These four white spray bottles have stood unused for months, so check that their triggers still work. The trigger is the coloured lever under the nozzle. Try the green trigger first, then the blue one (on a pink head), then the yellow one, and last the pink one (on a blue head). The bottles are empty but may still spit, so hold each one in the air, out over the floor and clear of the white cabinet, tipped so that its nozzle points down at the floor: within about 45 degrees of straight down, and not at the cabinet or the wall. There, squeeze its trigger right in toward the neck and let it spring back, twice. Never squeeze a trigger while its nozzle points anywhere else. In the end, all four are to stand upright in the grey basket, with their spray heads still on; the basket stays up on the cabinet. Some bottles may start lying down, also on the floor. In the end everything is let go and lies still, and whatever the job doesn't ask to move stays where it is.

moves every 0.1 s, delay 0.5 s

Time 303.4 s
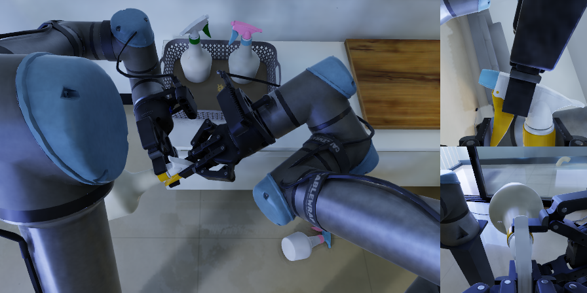C562 R482636309417548471471509595014 L478636302528491404474403501066

R540478497485512498490 L509526532488476524500
R549473499479517496490 L522531509482468531500
R546474502479517496490 L527531495479469530500
R539477510477518493490 L532530482475471527500
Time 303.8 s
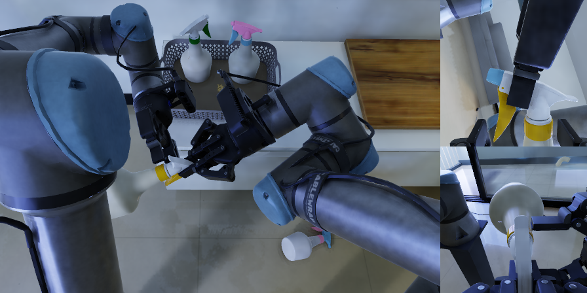C562 R483635309417547471472509596014 L476637312530492405476403501072

R534479516475519491490 L534531480472473525500
R525481530473520486490 L538533473471476522500
R521482539471521483490 L540535470471480521500
R514486546471520479490 L545536465479487518500
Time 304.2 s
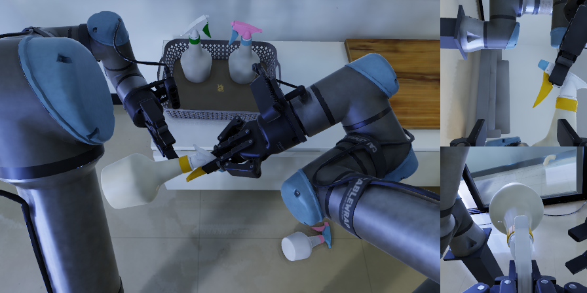C562 R495628309414545475487528595014 L480646319558490419502401513072

R512490547472520476490 L547537463486493515500
R508496546475519474490 L549537460499502512500
R507498545477519472490 L548537460505507510500
R506501541480517473490 L547537463514513508495
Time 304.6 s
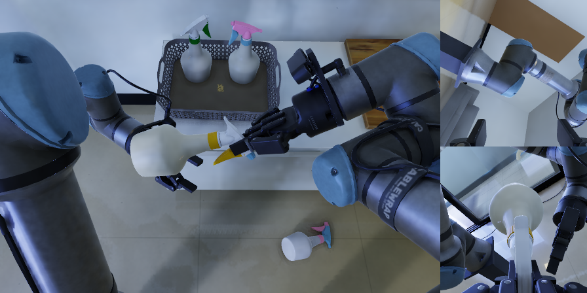C562 R508620318416551481519560578014 L495659309586490449523419554072

R506501538482517473490 L545538465518517506495
R506503536485516475490 L542542471523521505495
R505503535487516475490 L539545475524524505500
R505503532490515478490 L536550484525525505500
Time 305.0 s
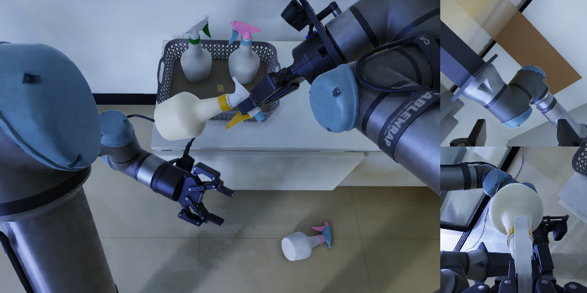C562 R511617333428567481551569551014 L510672297588499453533429562072

R505502530492515480490 L535552489525526505500
R505502528493514483490 L534555496526526506500
R504501527494514484490 L534556499526525506500
R503501524495513486490 L535558505526524507500
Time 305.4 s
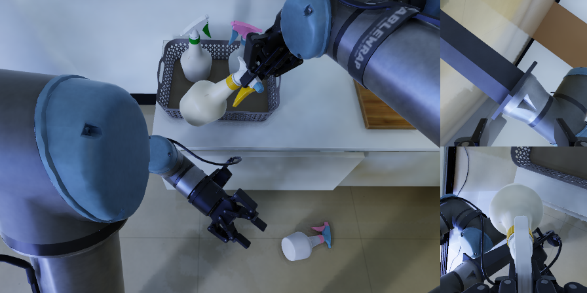C562 R514617349451584478583553519014 L528688284572522435551419529067

R501500522497512488490 L535558507526523507500
R500500520497511490490 L537556511526521508500
R500499518497511490490 L538555513526520507500
R500500517497510491490 L541554516526518507500
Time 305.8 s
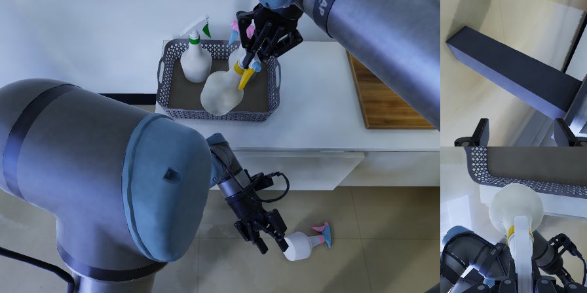C562 R516618359468592476595533498014 L540708281546550427559421484067

R499500516498510492490 L542554517527517507500
R499501516499510493490 L542552518527515507500
R499501515499510493490 L542552520527515507500
R500503514498510494490 L541551522526514506500
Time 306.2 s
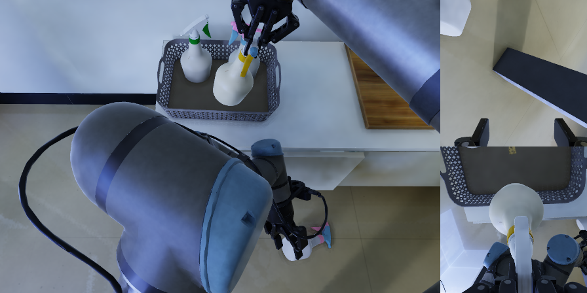C562 R516617366477594477597520484014 L552726284524573436556436448067

R500505514498510494490 L540551523527513506500
R501507513499509495490 L534547522524511505500
R502507512499508495490 L529543520522510505500
R501506508499506497490 L519531516516507504500
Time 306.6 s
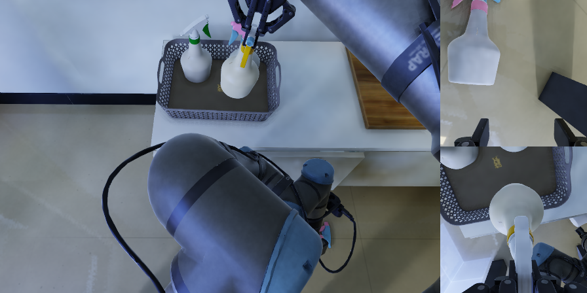C562 R516617373484596478595509470014 L569748291504594465545467417067

R501504507499505497490 L514523511512505503500
R502503503 L506510505505502501500
R501502502 L503505502
hold
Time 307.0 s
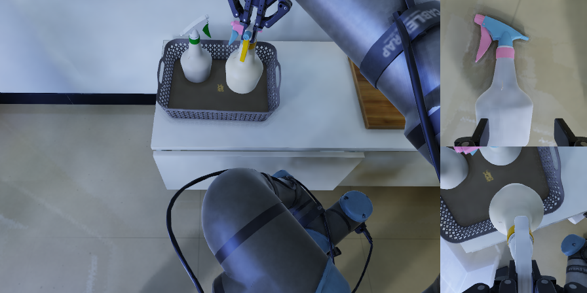C562 R516619377487597478592503460014 L581764298495600493534495406067

hold
hold
R501507500
R501513501
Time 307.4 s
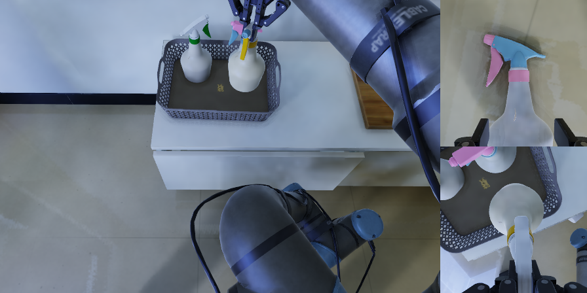C562 R516620379489597478589500455014 L586771302492599506528508404067

R501525501498500499490
R501532502497500498490
R501539501
R501540501
R501537500
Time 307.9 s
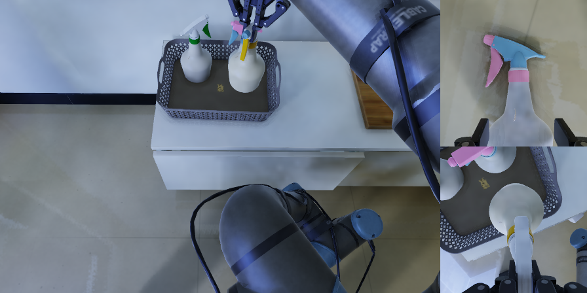C562 R517621380489597478589500455014 L586771302492599506528508404067

R501533500
R501523499
R501517499
R500507500
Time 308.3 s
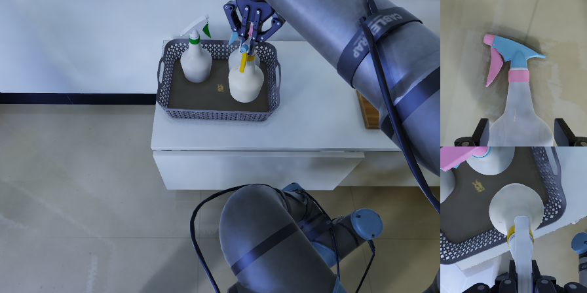C562 R517634380491596475589497455014 L585771302492600506528508404067

R500504500
hold
hold
hold
